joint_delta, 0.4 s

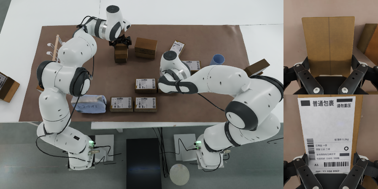R joints 5 -3 31 -142 0 138 129, 364 -136 31, -2 -3 -100, -100 2 2, 79. L joints -26 24 0 -93 -1 121 -23, 630 158 91, 1 -2 -100, 1 -100 2, 88. Camera -140 10 1135, 37 1 -93, -1 -100 -1

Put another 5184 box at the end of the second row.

R500500500500500501500459 L491528509540508475480501
